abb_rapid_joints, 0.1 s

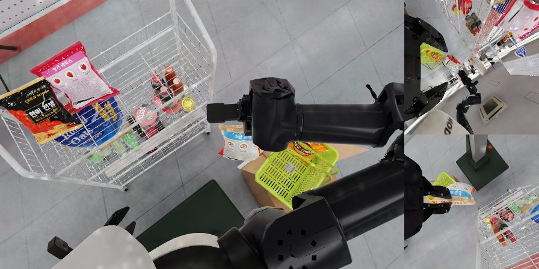R joints -99 -107 115 -152 -29 82 38, 200 -416 108, 2 -6 -100, 80 -59 5, 11. L joints 31 0 9 -123 14 53 -82, 209 13 114, 21 -98 4, -57 -9 82, 94. Camera 121 -172 936, 18 -14 -97, -62 -79 0
T_ROB_R: MoveAbsJ [-99.2,-106.5,115.4,-152.2,-29.2,81.8,38.2], vmax, fine, tool0;
T_ROB_R: g_MoveTo 11.3;
T_ROB_L: MoveAbsJ [30.9,0.4,8.7,-123.5,13.8,53.4,-82.1], vmax, fine, tool0;
T_ROB_L: g_MoveTo 93.6;

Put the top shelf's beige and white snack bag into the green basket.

T_ROB_R: MoveAbsJ [-99.5,-111.9,120.0,-152.6,-31.1,80.9,31.9], vmax, fine, tool0;
T_ROB_R: g_MoveTo 0.0;
